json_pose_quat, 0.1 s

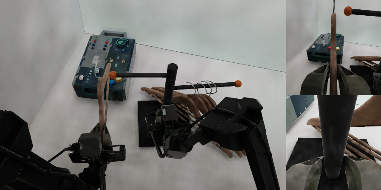R 360 -17 58, 86 15 -49, 19 -98 3, 31. L 199 171 221, 96 17 -21, 17 -98 2, 12. Camera -88 5 835, 56 8 -82, 14 -99 0
{"right": {"position": [0.360, -0.017, 0.058], "rotation": [0.034, -0.858, -0.088, -0.505], "gripper": 0.031}, "left": {"position": [0.199, 0.171, 0.221], "rotation": [0.046, -0.773, -0.075, -0.629], "gripper": 0.012}}

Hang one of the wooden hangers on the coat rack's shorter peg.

{"right": {"position": [0.369, -0.022, 0.053], "rotation": [0.029, -0.857, -0.072, -0.510], "gripper": 0.019}, "left": {"position": [0.198, 0.171, 0.221], "rotation": [0.045, -0.773, -0.076, -0.629], "gripper": 0.000}}
